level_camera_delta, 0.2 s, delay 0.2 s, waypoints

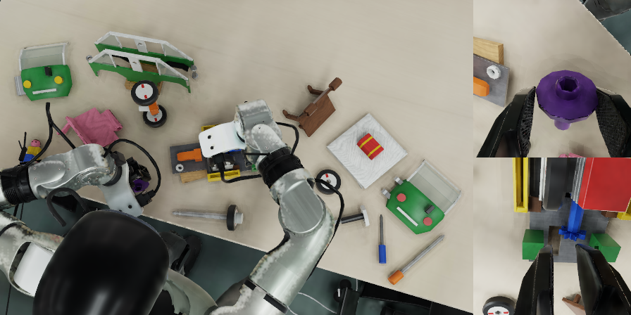R 19 856 291, -5 100 5, -25 -6 97, 18. L -197 877 222, 26 96 5, -88 26 -40, 45. Camera 928, 0 95 30, 100 0 0

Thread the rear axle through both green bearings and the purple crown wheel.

R500505475509500540507 L500500501500500500455
